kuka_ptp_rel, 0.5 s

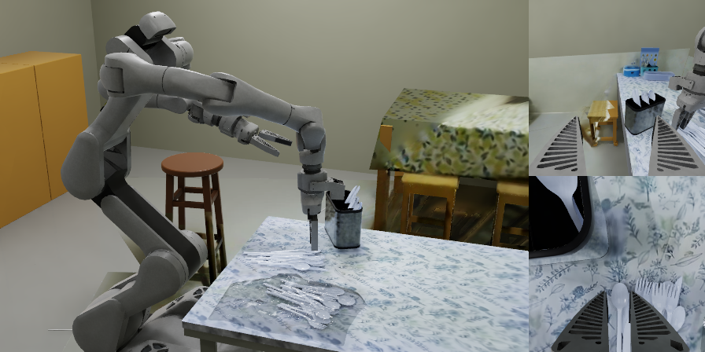R joints 39 -2 -123 -46 151 -58 -34, 541 -16 33, 4 2 -100, 35 -94 -1, 37. L joints 127 -3 -8 -164 -5 16 -6, 350 250 241, 95 -2 -32, -2 -100 1, 119. Camera 980 -1667 873, -32 88 -34, 94 34 0

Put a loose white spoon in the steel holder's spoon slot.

R: PTP_REL {A1 -1.26, A2 0.94, A3 -0.31, A4 1.93, A5 -1.37, A6 -0.05, A7 1.45}
R: GRIP(38.1)
